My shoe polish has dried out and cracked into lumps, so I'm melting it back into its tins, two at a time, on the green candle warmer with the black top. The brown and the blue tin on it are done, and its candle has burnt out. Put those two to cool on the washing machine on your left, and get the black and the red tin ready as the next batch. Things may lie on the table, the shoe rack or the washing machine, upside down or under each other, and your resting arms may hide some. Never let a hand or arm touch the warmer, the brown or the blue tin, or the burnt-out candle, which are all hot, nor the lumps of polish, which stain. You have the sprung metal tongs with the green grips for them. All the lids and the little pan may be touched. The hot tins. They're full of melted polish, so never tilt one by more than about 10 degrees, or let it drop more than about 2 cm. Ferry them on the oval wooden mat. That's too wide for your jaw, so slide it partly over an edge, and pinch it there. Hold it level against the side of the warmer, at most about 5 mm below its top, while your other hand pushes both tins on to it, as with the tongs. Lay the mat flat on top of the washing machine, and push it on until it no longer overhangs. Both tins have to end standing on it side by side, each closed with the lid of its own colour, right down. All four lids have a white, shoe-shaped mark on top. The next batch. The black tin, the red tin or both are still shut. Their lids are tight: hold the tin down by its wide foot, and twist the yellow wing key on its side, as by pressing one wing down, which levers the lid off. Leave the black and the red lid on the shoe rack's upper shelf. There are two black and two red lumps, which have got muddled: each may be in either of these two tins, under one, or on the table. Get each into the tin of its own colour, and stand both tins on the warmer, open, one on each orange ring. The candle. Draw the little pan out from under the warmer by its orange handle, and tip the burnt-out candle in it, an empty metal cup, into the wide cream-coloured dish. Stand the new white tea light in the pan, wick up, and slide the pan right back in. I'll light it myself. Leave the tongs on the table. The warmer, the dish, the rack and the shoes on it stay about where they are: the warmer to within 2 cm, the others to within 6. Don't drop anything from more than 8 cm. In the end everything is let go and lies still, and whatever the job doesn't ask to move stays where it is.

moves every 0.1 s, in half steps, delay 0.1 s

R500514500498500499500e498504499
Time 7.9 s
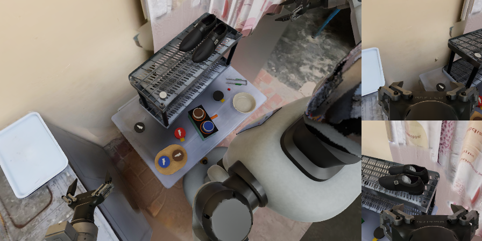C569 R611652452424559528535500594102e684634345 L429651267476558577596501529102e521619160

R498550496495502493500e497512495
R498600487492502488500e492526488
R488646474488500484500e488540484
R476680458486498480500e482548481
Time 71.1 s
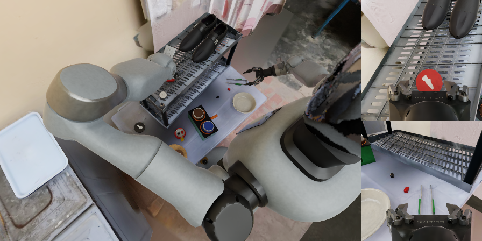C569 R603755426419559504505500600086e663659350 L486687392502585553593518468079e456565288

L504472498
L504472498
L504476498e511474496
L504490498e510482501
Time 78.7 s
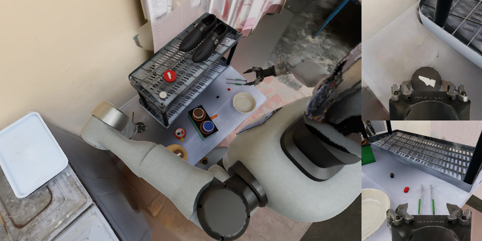C569 R603755426419559504505500600086e663659350 L438765343501594535600500496067e452607293

hold
hold
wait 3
L496486505e497490497
L487450521501504498490e492462493
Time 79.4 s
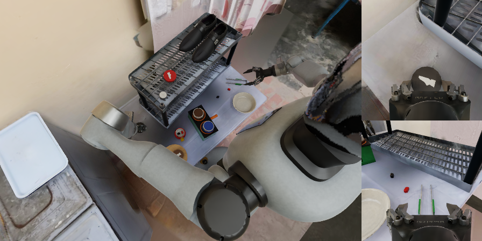C569 R603755426419559504505500600086e663659350 L438765343502594534600500496067e451604293

L479398545503508500490e488424484
L472352563504512501490e486392474
L478316568504514498490e489372461
L480294559503514500490e496362446
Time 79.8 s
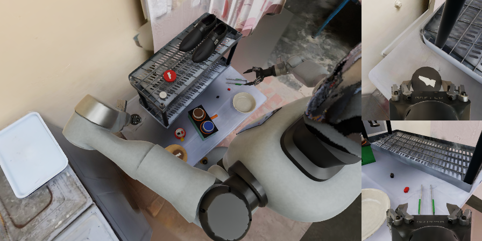C569 R603755426419559504505500600086e663659350 L432737353505594534599499488067e450587287

L485280551506516502490e504362432
L497284537505516504490e512372423
L504302520503514505490e516390421
L509330511505512507490e519410426
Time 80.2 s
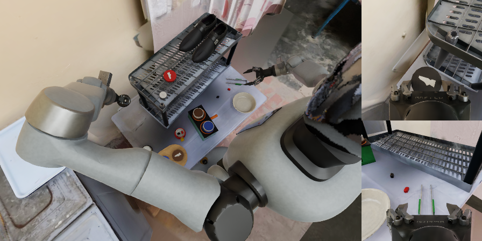C569 R603755426419559504505500600086e663659350 L429694361505593536597503477067e451563275

L510372501505508504490e519436439
L511424496e512464462
L507472498e503486484
L504496498
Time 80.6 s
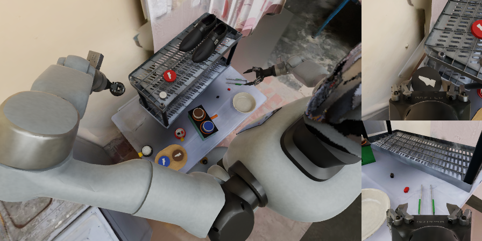C569 R603755426419559504505500600086e663659350 L430676361505593537596506474067e454552266

L504500498
hold
hold
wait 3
L513500522500502503490e505500518
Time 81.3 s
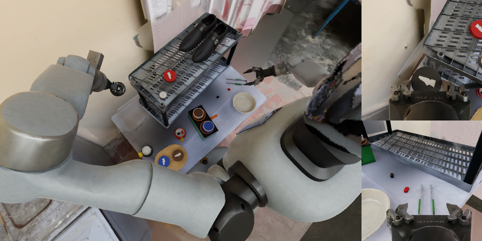C569 R603755426419559504505500600086e663659350 L431676360505593537596505474067e454552268

L548504576500508506490e520504562
L601514634502514507490e538512611
L645526659503516505490e550524631
L656534637502516501490e552530617
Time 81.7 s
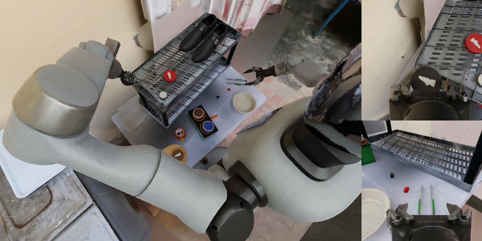C569 R603755426419559504505500600086e663659350 L449678383504592538594509467067e459554281

L616528589501512498490e538526578
L545510537e516512530
L501500508
L495500503
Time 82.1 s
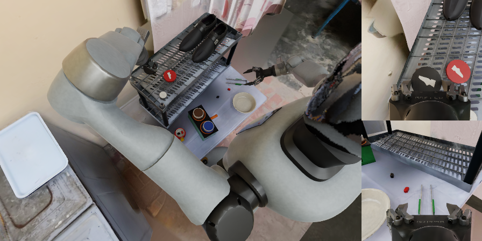C569 R603755426419559504505500600086e663659350 L464682394507592538592509462067e465557294

L496500502
L496500502
hold
hold
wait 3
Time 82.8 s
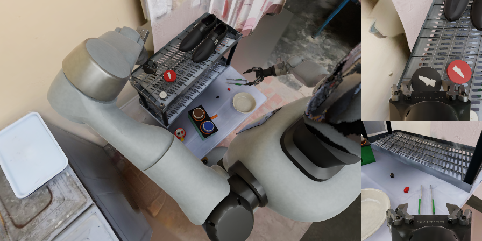C569 R603755426419559504505500600086e663659350 L463682394507592538592509462067e465558294

hold
L500512500
L500520500
L501518498
L502514501
L500516503
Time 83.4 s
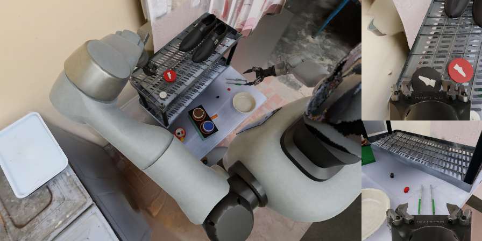C569 R603755426419559504505500600086e663659350 L463685394506592538592509462067e464560295

L503518500
L503516500
L502514501
L502514501
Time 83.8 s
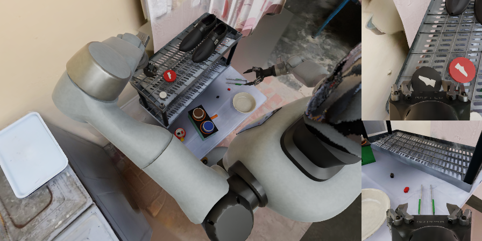C569 R603755426419559504505500600086e663659350 L463689394507592538592509462067e464561296

L502512501
L502510501e491512498
L502510501e490512496
L502508501
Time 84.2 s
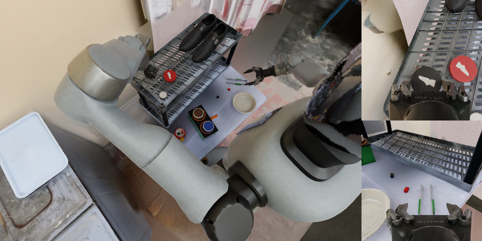C569 R603755426419559504505500600086e663659350 L463691394507592538592509462067e463563296

L502506501
L502506501
L500508503
L500508503
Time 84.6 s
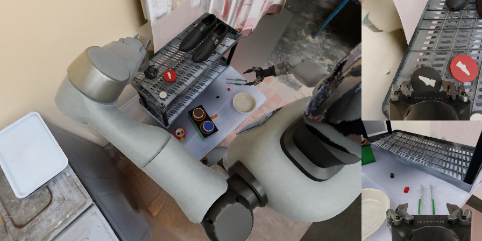C569 R603755426419559504505500600086e663659350 L463693394507592538592509462067e462565296

L502508501
L502508501
L503508503
L502508501
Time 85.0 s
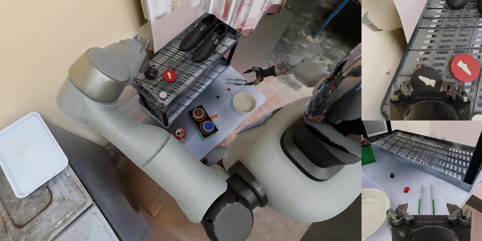C569 R603755426419559504505500600086e663659350 L463694394507592538592509463067e462566297

L502506501
hold
hold
hold
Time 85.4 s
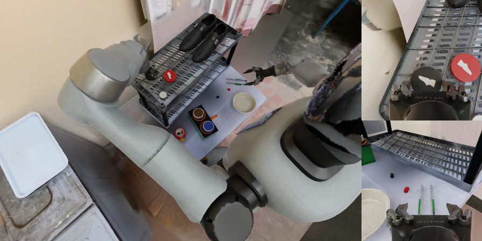C569 R603755426419559504505500600086e663659350 L463695394507592538592509462067e462566297

hold
L502500501500500500514
L502500501500500500513
L502500501500500500510
hold
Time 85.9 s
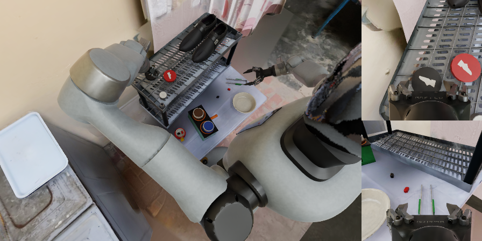C569 R603755426419559504505500600086e663659350 L463695394506592538592509462078e462566297

hold
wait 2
L500488500
L500476500
L502474501
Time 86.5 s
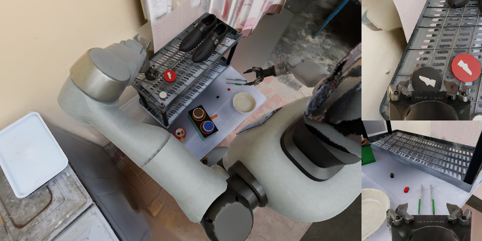C569 R603755426419559504505500600086e663659350 L463693394506592538592509462078e462565297

L503476500
L503474497
L501468498
L501468498
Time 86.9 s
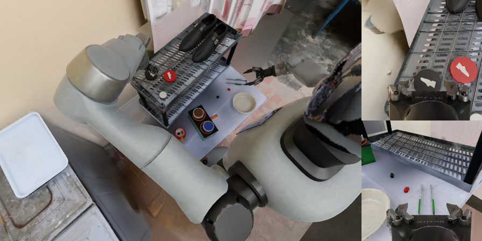C569 R603755426419559504505500600086e663659350 L463688394506592538592509462078e463562295

L503470497
L503472497
L503472497
L501470498
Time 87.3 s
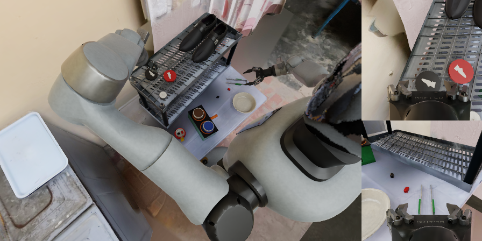C569 R603755426419559504505500600086e663659350 L463683394506592538592509462078e464559294

L503476500
L501490498
L503498497
hold
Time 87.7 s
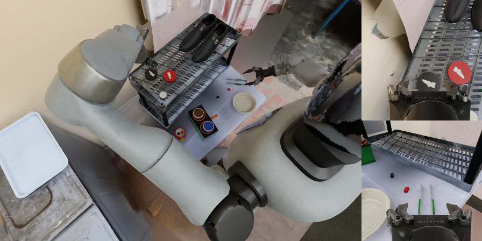C569 R603755426419559504505500600086e663659350 L463680394506592538592509462078e464557292

hold
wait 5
L490502484499500502500e495496490
L468504440496504505500e485484463
L444510385492508509500e471472427
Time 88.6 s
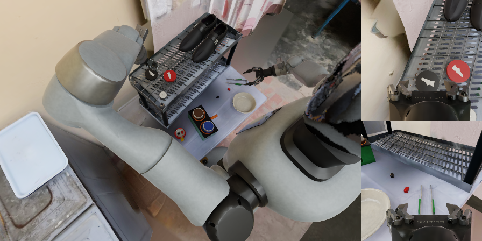C569 R603755426419559504505500600086e663659350 L461680390506593537591510461078e462555287

L445518338491510508500e463466396
L476524314490516502500e462470379
L511526315490518496500e468478376
L542524337494518492500e475488385
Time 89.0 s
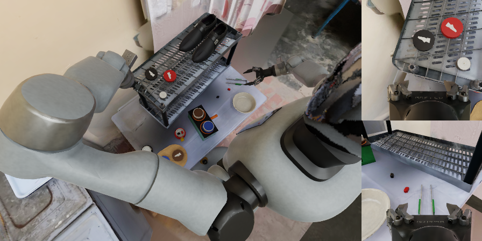C569 R603755426419559504505500600086e663659350 L452683355505595531587511452078e456550267

L554520375497518492500e484496406
L546514420498512493500e490500441
L525506469498504496500e497500479
L507502492
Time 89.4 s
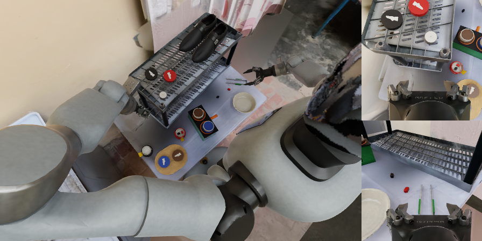C569 R603755426419559504505500600086e663659350 L460685338512595529583507444078e453549253

hold
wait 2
L501514496499502502500e499504510
L505554486496506505500e495514536
L512608468491510508500e492532570
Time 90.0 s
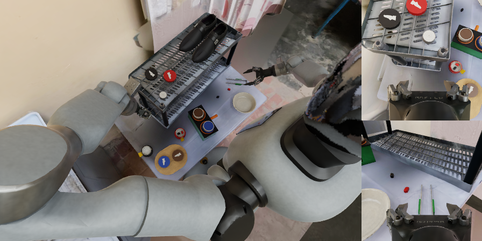C569 R603755426419559504505500600086e663659350 L460689338511595529582508443078e452552258

L528652444486514507500e489552597
L546674426486518507500e492572615
L566682406488520505500e497594622
L592678392489522501500e504612620
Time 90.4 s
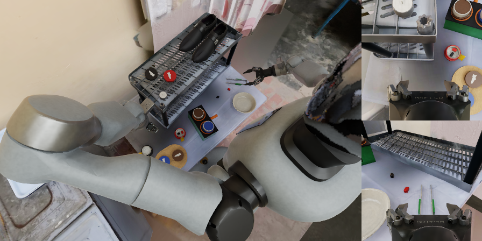C569 R603755426419559504505500600086e663659350 L468722326508598521574508433078e452565277

L607662384490522496500e513624610
L615636388492520493500e520624592
L609606396494518492500e525614572
L589574416495514490500e523590550
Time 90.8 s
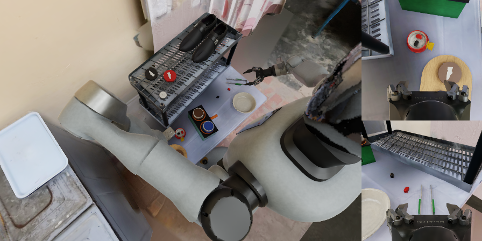C569 R603755426419559504505500600086e663659350 L490751304514598515564502423078e454586295

L553542448497508495500e516556527
L518516479e506522511
L504504495
hold
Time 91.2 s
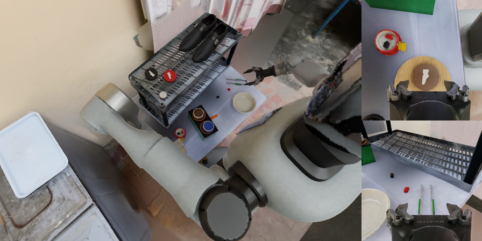C569 R603755426419559504505500600086e663659350 L497756298517598513561500421078e457596301

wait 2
L500506500
L502512501
L500512503e485516481
L499512507e481516476
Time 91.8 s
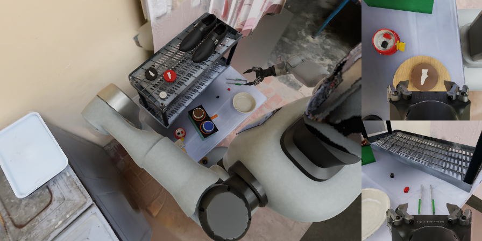C569 R603755426419559504505500600086e663659350 L498758298517598512560500420078e456597300

L500512506
L502510507
L499510504
L498510506
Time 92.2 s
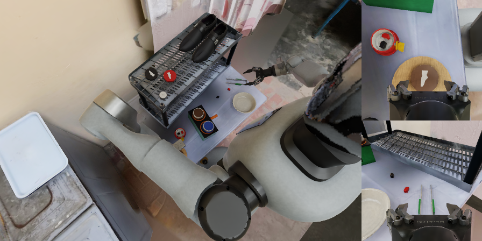C569 R603755426419559504505500600086e663659350 L498760298517598512561499421078e454600298

L499510507e491512486
L499510507e491512486
L499510504
L499506504
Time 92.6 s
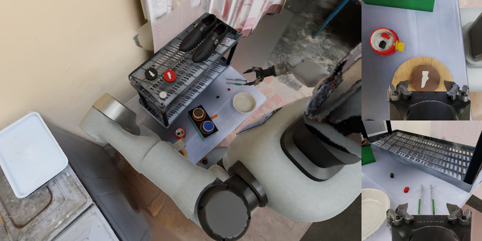C569 R603755426419559504505500600086e663659350 L498761298517598512561500421078e454602297

L500506506
L500508506
L500510506
L499510504
